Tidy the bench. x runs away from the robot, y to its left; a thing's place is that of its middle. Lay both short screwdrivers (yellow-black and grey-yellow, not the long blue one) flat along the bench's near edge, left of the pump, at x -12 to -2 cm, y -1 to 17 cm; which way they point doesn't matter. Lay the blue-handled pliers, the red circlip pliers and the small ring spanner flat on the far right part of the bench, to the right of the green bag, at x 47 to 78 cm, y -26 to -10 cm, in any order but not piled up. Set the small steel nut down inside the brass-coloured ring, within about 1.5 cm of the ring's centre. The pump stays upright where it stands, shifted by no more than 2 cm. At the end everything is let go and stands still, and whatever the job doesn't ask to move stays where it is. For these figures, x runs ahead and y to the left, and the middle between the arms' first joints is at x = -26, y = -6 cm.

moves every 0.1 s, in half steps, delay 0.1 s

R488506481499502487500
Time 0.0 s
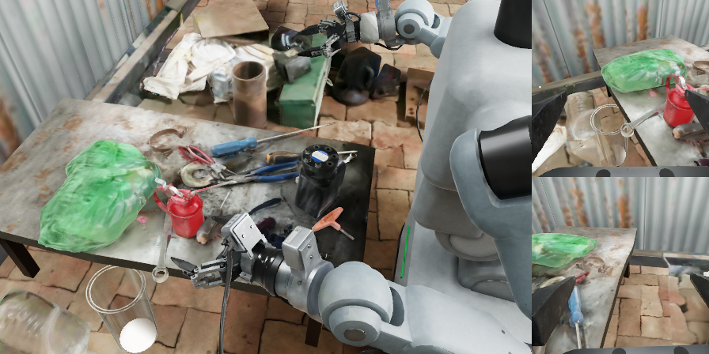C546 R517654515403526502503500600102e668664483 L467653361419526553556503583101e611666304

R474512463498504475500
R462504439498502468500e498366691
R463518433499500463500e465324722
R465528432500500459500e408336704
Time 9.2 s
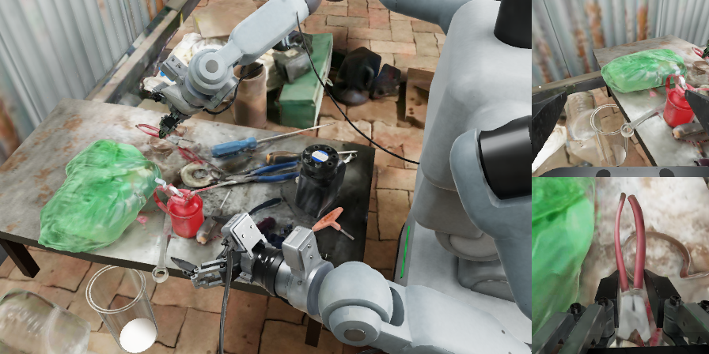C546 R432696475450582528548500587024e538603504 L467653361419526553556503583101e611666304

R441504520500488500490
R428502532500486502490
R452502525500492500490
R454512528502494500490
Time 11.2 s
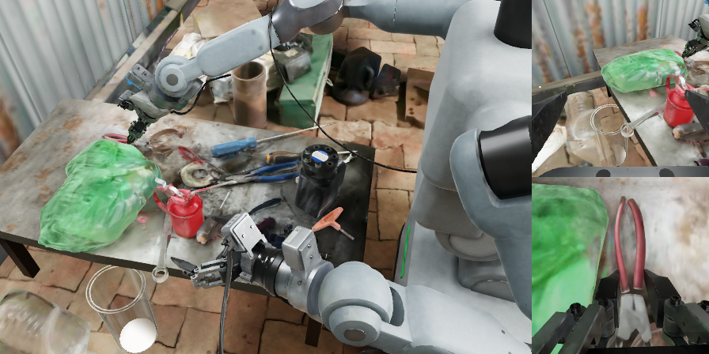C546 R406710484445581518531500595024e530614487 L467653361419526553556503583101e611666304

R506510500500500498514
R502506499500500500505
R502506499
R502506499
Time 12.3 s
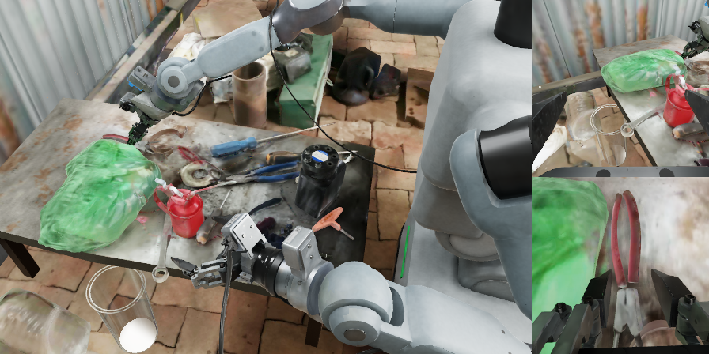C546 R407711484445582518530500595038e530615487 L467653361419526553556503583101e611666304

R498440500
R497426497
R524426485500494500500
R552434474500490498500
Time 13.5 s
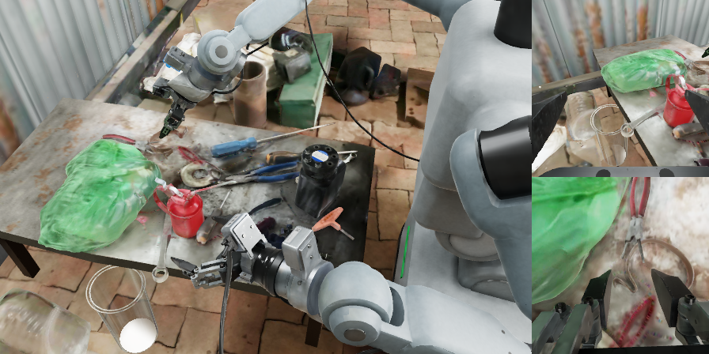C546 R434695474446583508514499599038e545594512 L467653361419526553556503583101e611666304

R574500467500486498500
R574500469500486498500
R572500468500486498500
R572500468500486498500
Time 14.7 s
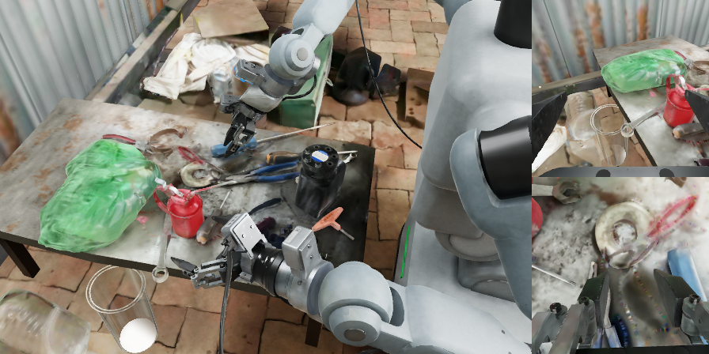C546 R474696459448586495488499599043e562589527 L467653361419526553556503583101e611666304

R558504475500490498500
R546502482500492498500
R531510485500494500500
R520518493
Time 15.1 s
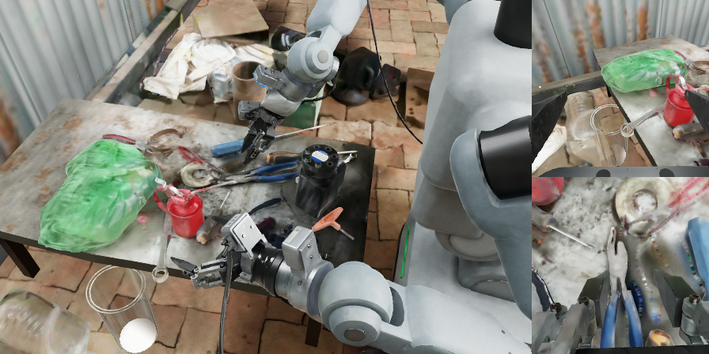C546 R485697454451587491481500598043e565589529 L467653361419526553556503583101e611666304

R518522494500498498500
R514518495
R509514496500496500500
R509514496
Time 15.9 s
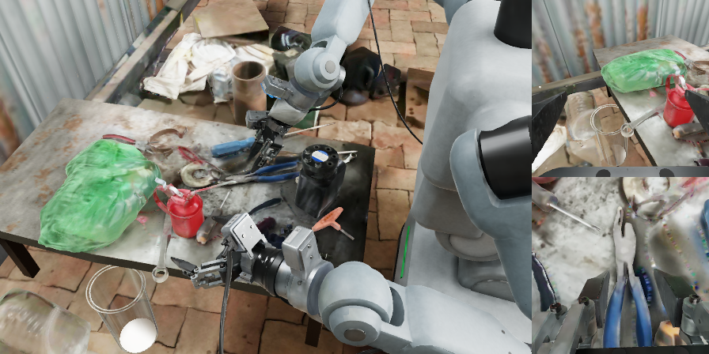C546 R490703453451586489479500598043e565592529 L467653361419526553556503583101e611666304

hold
hold
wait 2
R499522498
R497546497500504500500
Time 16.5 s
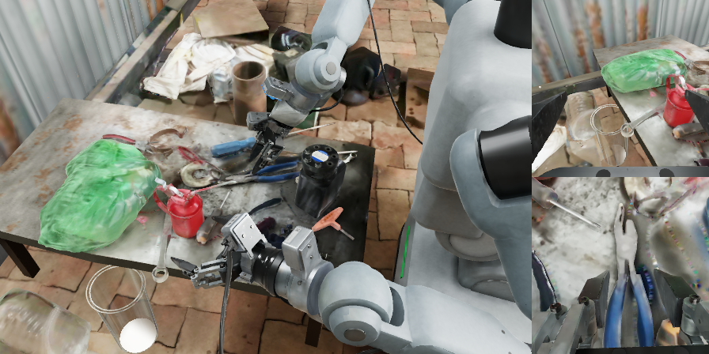C546 R490704452451587489479500598043e564592529 L467653361419526553556503583101e611666304

R500550500
R499536504
R497516503500502500460
R500506502500500500460
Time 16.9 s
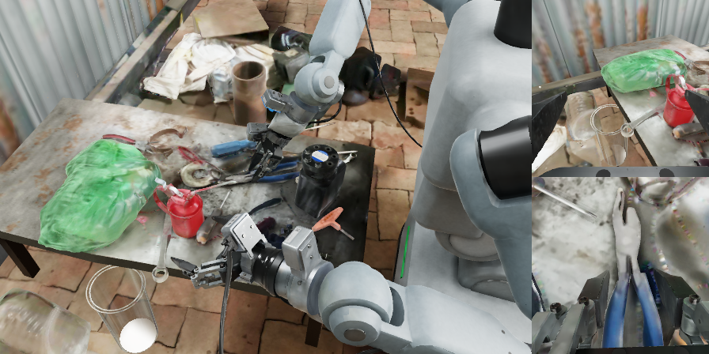C546 R490712452451586490480500598038e561597527 L467653361419526553556503583101e611666304

R500502500500500500468
R500500500500500500474
R500500500500500500474
R500500500500500500474
R500492500
R500484500
R498456500
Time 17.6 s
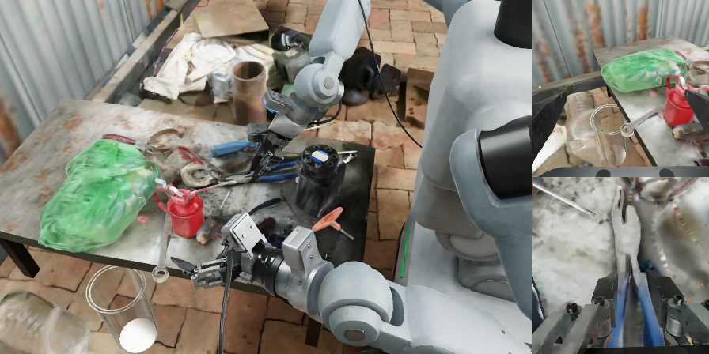C546 R490712452451587490480500598027e561597527 L467653361419526553556503583101e611666304

R494428500
R490420498
R493430496
R497460497
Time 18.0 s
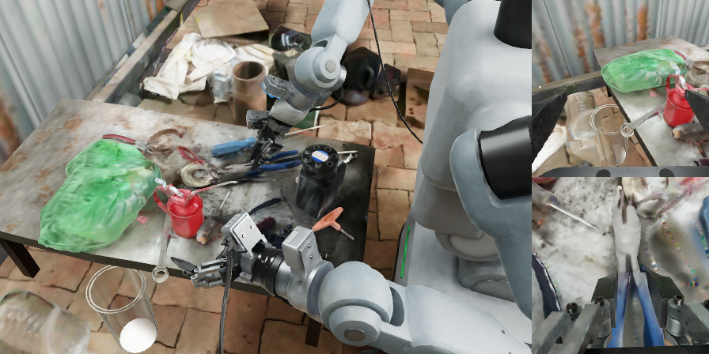C546 R491701453452587491481500598027e564591529 L467653361419526553556503583101e611666304

R495480497
R498492500
R496494499
R496494499
R496494499
R496494499
R498496500
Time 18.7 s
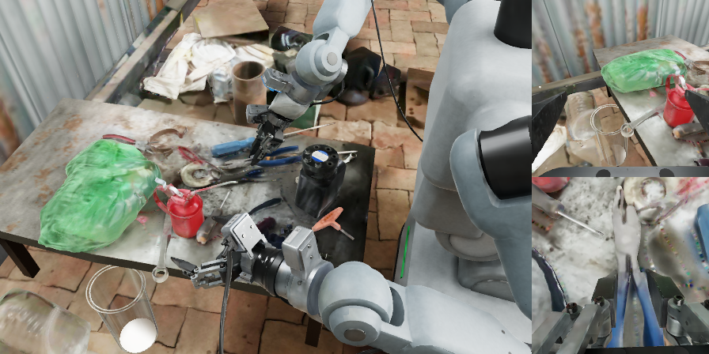C546 R490698452451587490480500598027e566589529 L467653361419526553556503583101e611666304

hold
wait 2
R473498516500504500490
R447498530500508500490
R437498536502508500490
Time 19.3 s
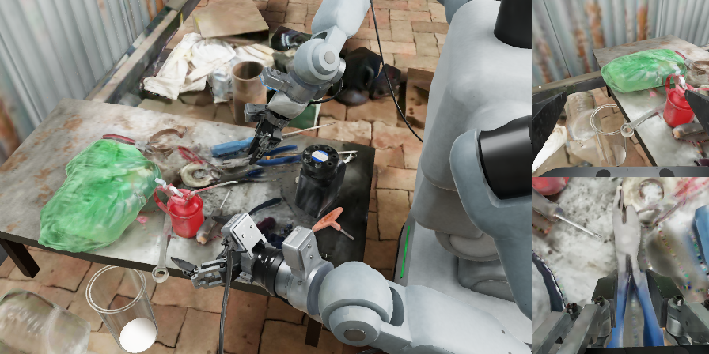C546 R489698453451587490481500598027e566589529 L467653361419526553556503583101e611666304

R438500534502508500490
R437500536500510500490
R430500540500510502490
R456502528500506500490
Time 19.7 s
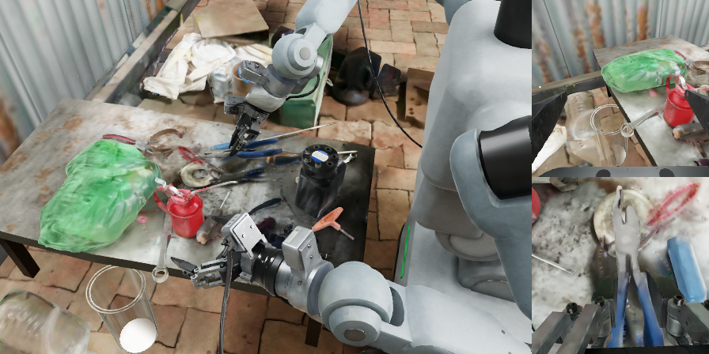C546 R475697461450587494488500599027e563589527 L467653361419526553556503583101e611666304

R456502526500506500490
R448502528500508500490
R432500541500510500490
R456502528500506500490
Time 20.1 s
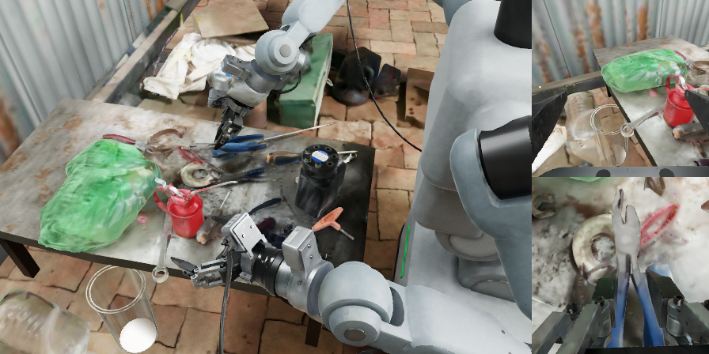C546 R466697466450587497493500600027e560589526 L467653361419526553556503583101e611666304

R454502528500506500490
R446504528500508500490
R430500540500510500490
R456500528500506500490
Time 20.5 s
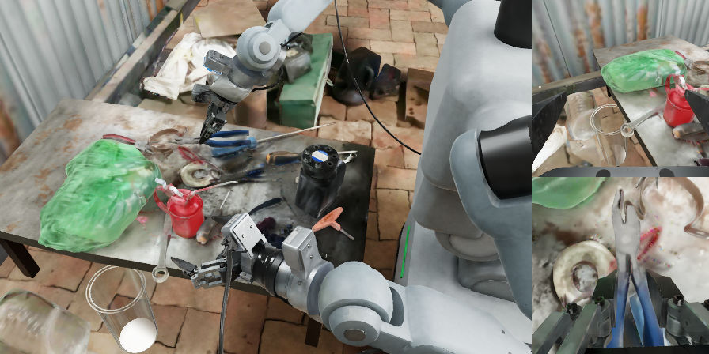C546 R457697471450587499497500600027e557590523 L467653361419526553556503583101e611666304

R455502530500508500490
R447504530500508500490e471496474
R432502541500510502490e465494467
R454498534502506500490
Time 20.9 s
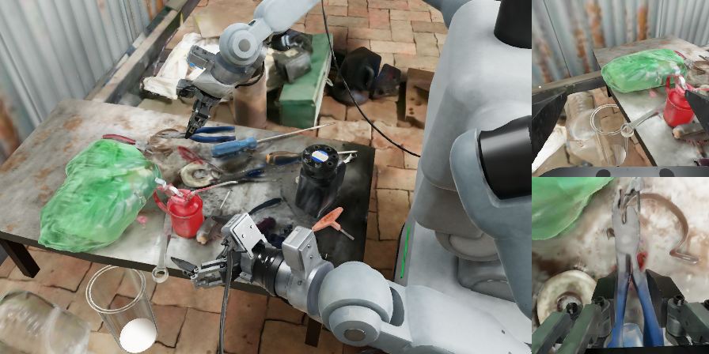C546 R447698476451587501502500600027e553591520 L467653361419526553556503583101e611666304

R454498536502508500490
R444500534500508500490
R432502541500510500490
R455500532502508500490
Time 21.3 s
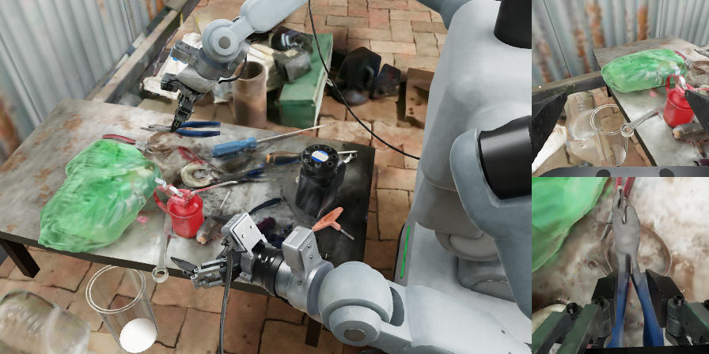C546 R436697484451587504507500600027e547591514 L467653361419526553556503583101e611666304

R455500530501508502490e475500469
R447502532500508500490e467504459
R431498545502510500490
R453496540501508502490
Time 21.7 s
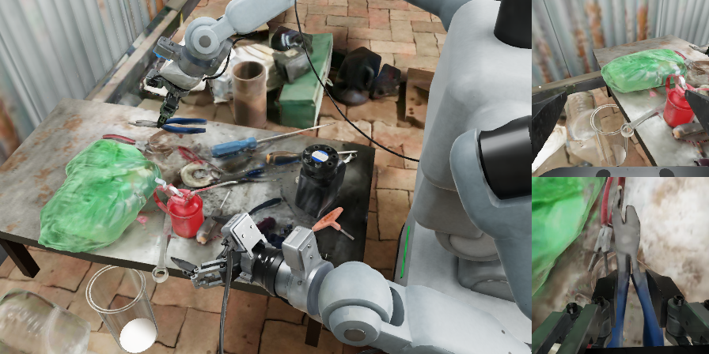C546 R426697489451587506512500599027e542593508 L467653361419526553556503583101e611666304

R458512535500508500490
R451524533500508498490
R443524537502508500490
R463512532501506502490
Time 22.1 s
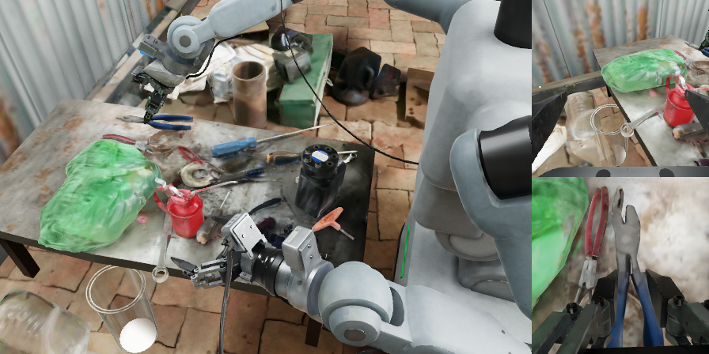C546 R416700494451587508517500599027e536599501 L467653361419526553556503583101e611666304

R481522526
R490534516
R494540507e486524472
R496530507502502499490e488518474
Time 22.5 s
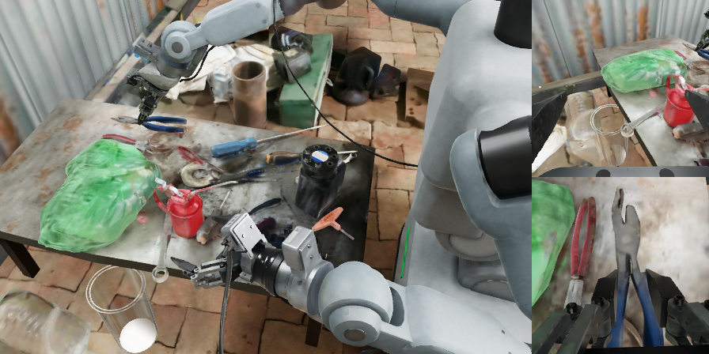C546 R412704497451587509519501598027e533605496 L467653361419526553556503583101e611666304

R493520511
R494516509
R499516506
R500518506
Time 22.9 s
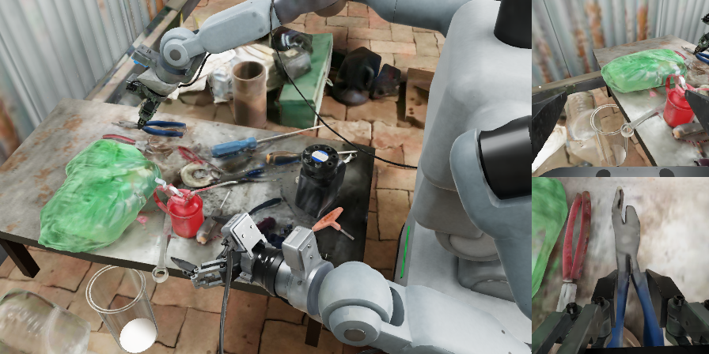C546 R411708498451586510520500598027e532607492 L467653361419526553556503583101e611666304

R503522503
R506526501
R506524501
R508518500500500498519
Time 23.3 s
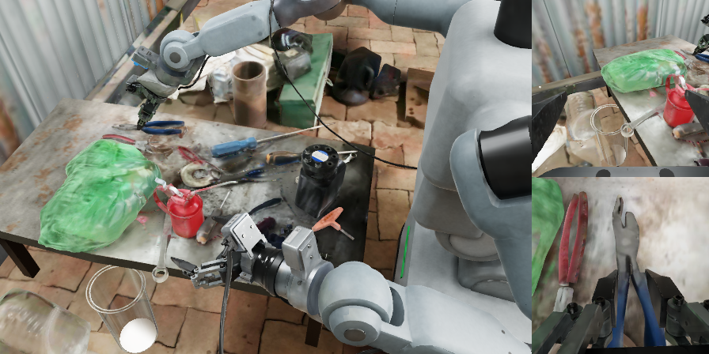C546 R410709498450586510520500598027e531609492 L467653361419526553556503583101e611666304

R508516500500500498520
R509516498500500498517
R506510500500500498506
R504508499
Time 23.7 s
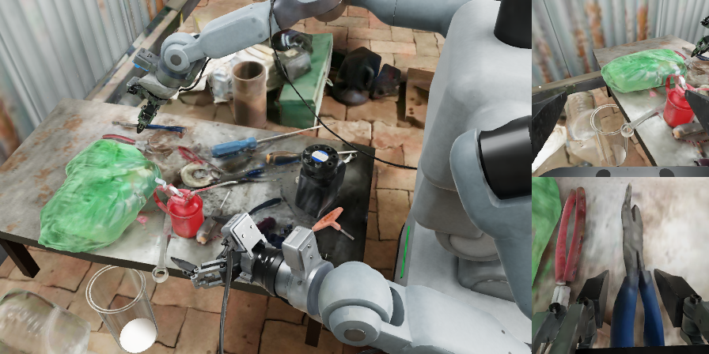C546 R410711499450586511520500598044e531610491 L467653361419526553556503583101e611666304

R504506501
hold
hold
hold
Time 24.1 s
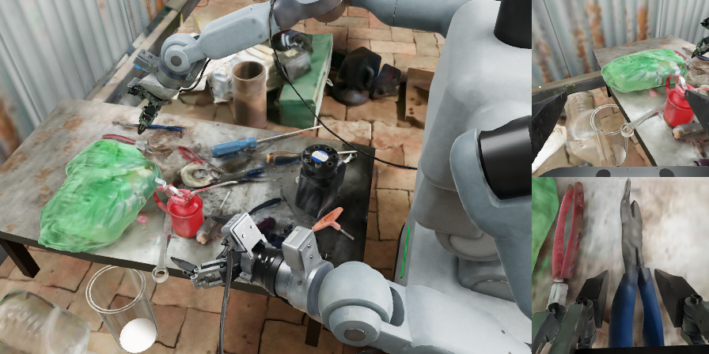C546 R411711499451586511520499598044e531610491 L467653361419526553556503583101e611666304

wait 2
R500484500
R500466500
R498440501
R498426501
R523438491500494500500
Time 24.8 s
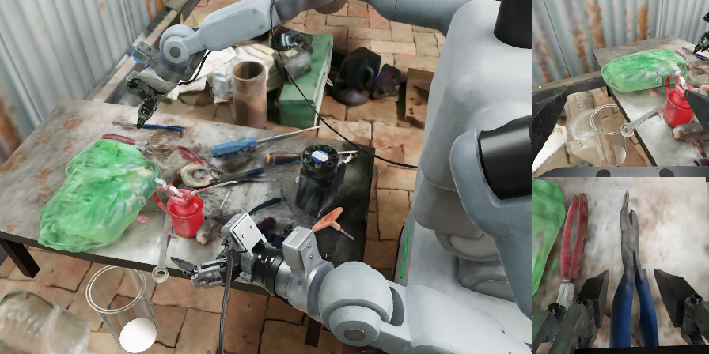C546 R411704499451587511521499598044e533605494 L467653361419526553556503583101e611666304

R549454483500490500500
R563468479499490498500
R567478471499488498500
R569482472500488498500
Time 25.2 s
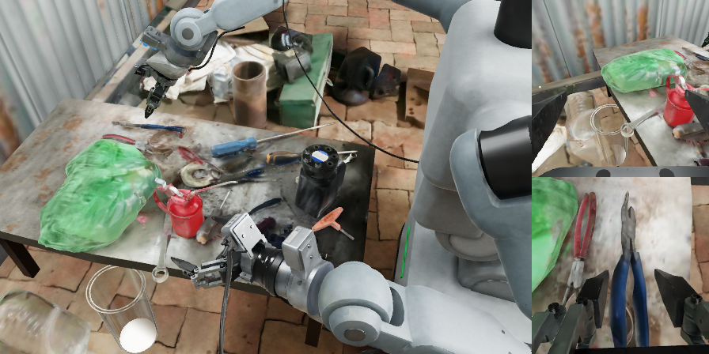C546 R419696498451587509517500599044e538594503 L467653361419526553556503583101e611666304

R574486475500488498500e540442537
R575488473500486498500e540444531
R576488478500486498500
R575490480500488498500
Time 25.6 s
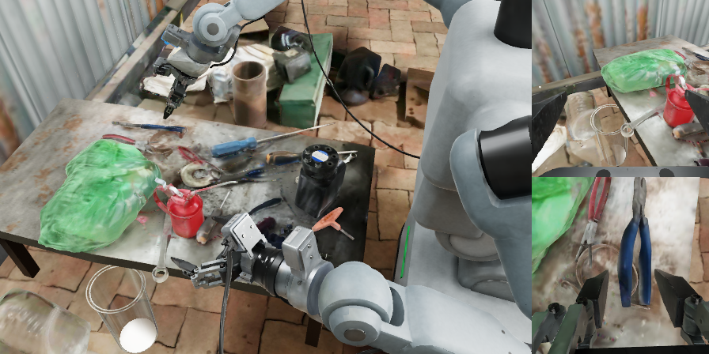C546 R434693493451587504508500600044e547583512 L467653361419526553556503583101e611666304

R574490477500488498495
R574492475500488498495
R576492478500488498500e542462521
R576492478500488498500e541462518
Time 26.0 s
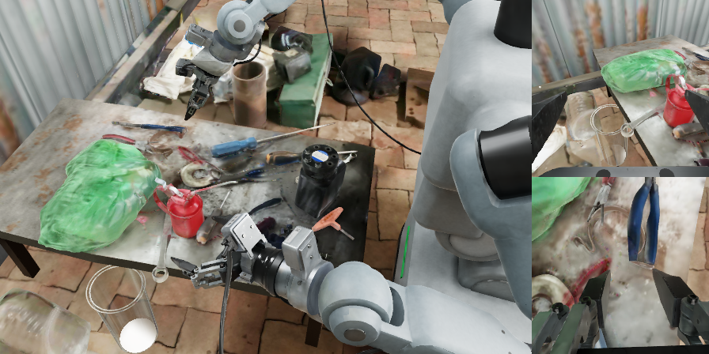C546 R449691489452588500500500600040e556577518 L467653361419526553556503583101e611666304

R575490480500488498500
R575492480500488500500
R574492477500488500500
R576494476500488498500
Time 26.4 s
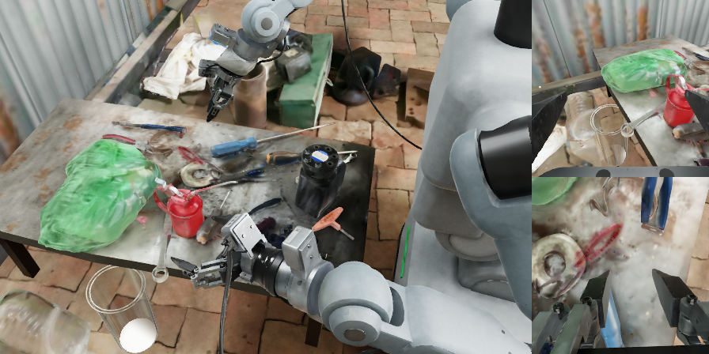C546 R461690486453588497494500600040e564572522 L467653361419526553556503583101e611666304

R574494477500486498500
R573496479500488500494
R575496480500488500494e544480515
R576496478500488498495e542480513
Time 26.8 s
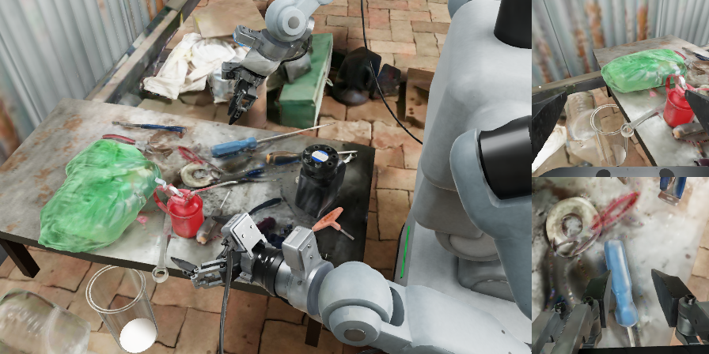C546 R477689482454588493484500599037e574569527 L467653361419526553556503583101e611666304

R573496479500488498495
R575498481500488500500
R575498481500490500500
R576496478500490500500
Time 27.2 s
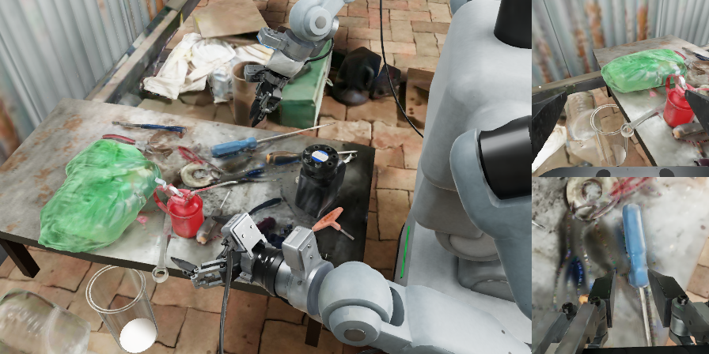C546 R490689479455589490477500597031e582567530 L467653361419526553556503583101e611666304

R574496477502490500500
R575498480500490498500
R574500477500490498494
R572502475500490498494e538494505
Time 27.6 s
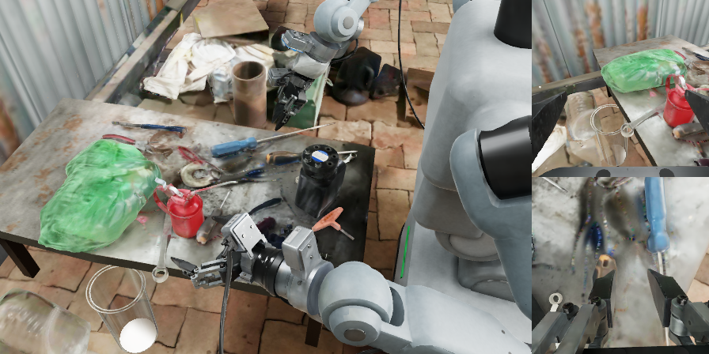C546 R505689475456589487471500596031e592567533 L467653361419526553556503583101e611666304

R573504473501488496500e533492502
R569510472501488496500
R567514469501488496500
R568518467503488497500
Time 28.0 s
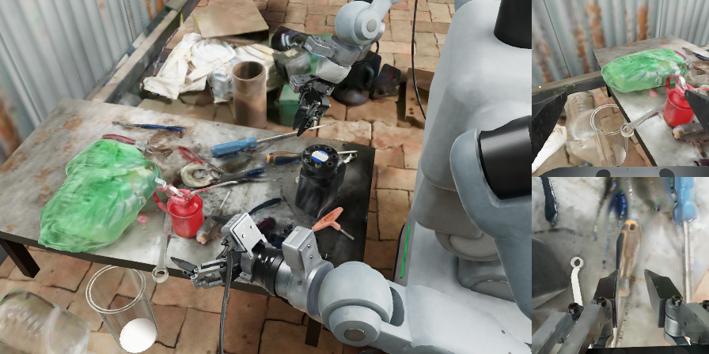C546 R519690470459590485464500593025e599567535 L467653361419526553556503583101e611666304

R563524468503488497500
R558530467501488494500
R550532471501490494500e470502495
R536524478503492497500
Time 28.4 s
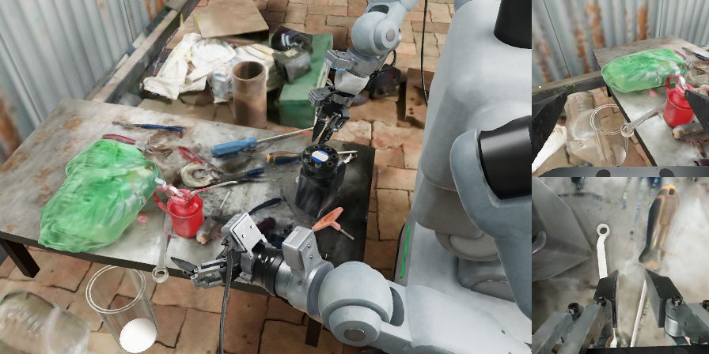C546 R532696463464592483456500590025e598569535 L467653361419526553556503583101e611666304

R526524486501494496500
R515526491
R509524496
R506520500502498500500
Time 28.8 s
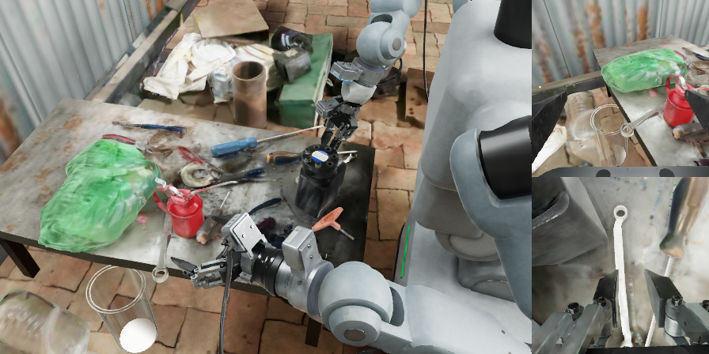C546 R537701460466592482453501588025e593570535 L467653361419526553556503583101e611666304

R504516499
R502514499
R500514498502498500500
R500514498
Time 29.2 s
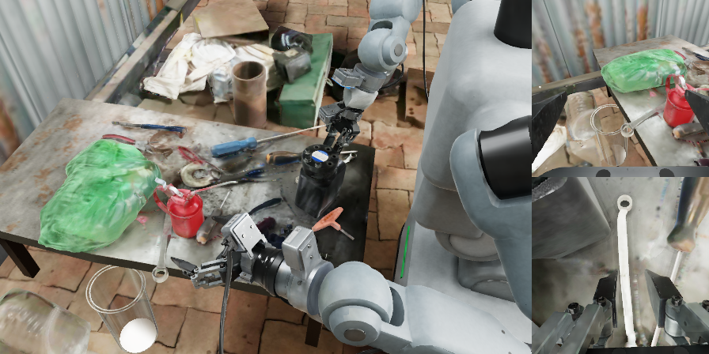C546 R539704460467593482452500588025e590572535 L467653361419526553556503583101e611666304

R500510498
R498504500
R496500501
R493498502
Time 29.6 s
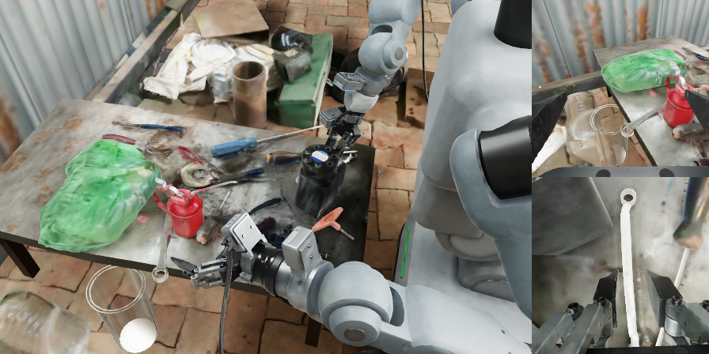C546 R539706459467593482452500588025e587573534 L467653361419526553556503583101e611666304

R496500501
R496500501
hold
hold
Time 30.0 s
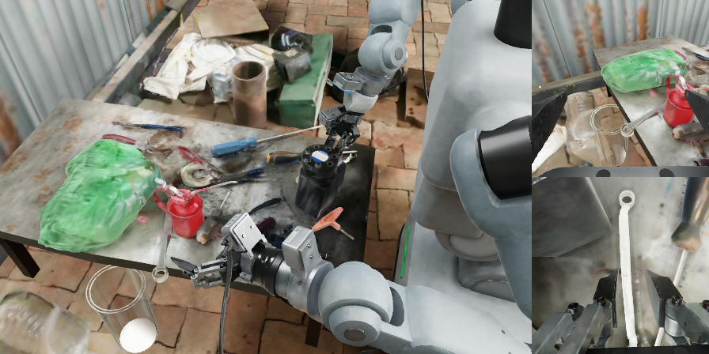C546 R539706460467593482452499588025e587573534 L467653361419526553556503583101e611666304

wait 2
R505506497501496496500
R510514494504492493500
R507524496503496495500
R504532499
R502530500
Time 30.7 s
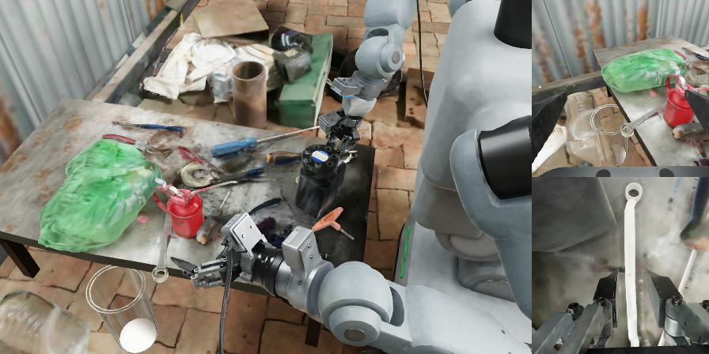C546 R540709459470594483449499586025e582574533 L467653361419526553556503583101e611666304

R502522500
R500510500500500500475
R500504502500500498475
R500502502500500500484
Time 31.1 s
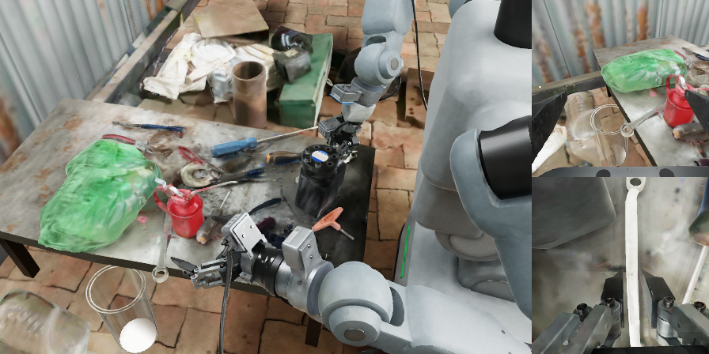C546 R540713459470594483449499586013e579577533 L467653361419526553556503583101e611666304

R500500500500500500492
R502500500500500500492
R502502500500500498492
R502494500
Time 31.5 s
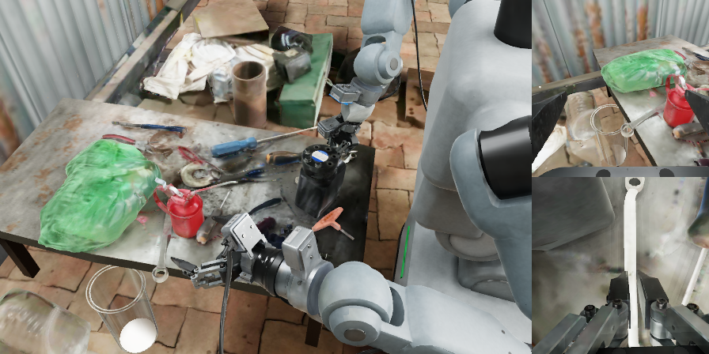C546 R540713459470594483449499586009e579576533 L467653361419526553556503583101e611666304

R502484500
R500458500e541478508
R500438498e562466509
R496436493
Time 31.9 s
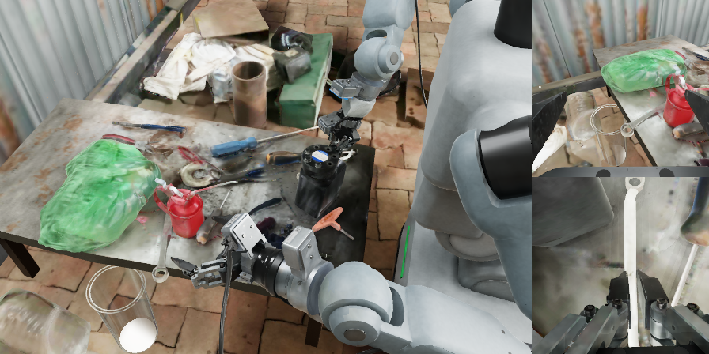C546 R540708460472595484449499586009e583573533 L467653361419526553556503583101e611666304

R496442493
R499466496
R499486498
hold
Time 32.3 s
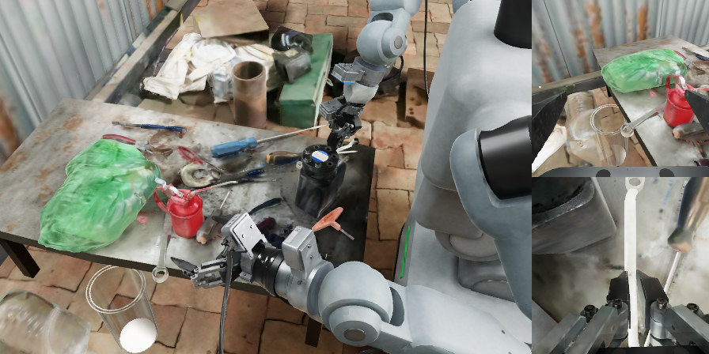C546 R540699459471594483449499586009e591568534 L467653361419526553556503583101e611666304

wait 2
R473498510498506501492
R445498521498512501492
R436498527501512502492
R436500527502512500492
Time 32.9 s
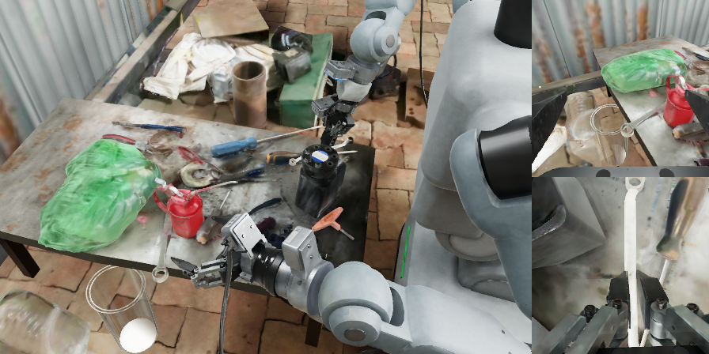C546 R536699461470594483452500588009e591568534 L467653361419526553556503583101e611666304

R433500529500512500492
R423498535500514502492
R453500521501510502492e477488486
R453500521502508500492e471486483
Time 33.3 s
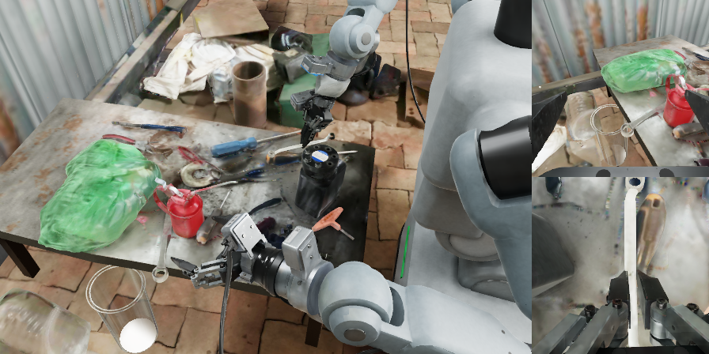C546 R522699467468594486461500592009e586568532 L467653361419526553556503583101e611666304

R444500525500510498492
R421496536501514502492
R452498521501510502492
R454500519500510500492
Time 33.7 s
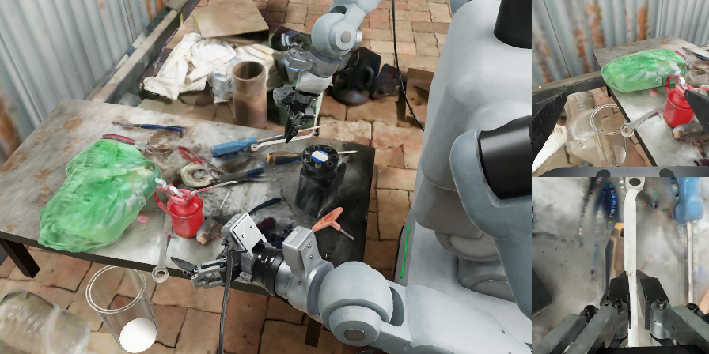C546 R512699471468594489467500595009e581566529 L467653361419526553556503583101e611666304

R443500523500512500492
R422496532501514502492
R452498521500508502492
R452498521500508500492e474492481
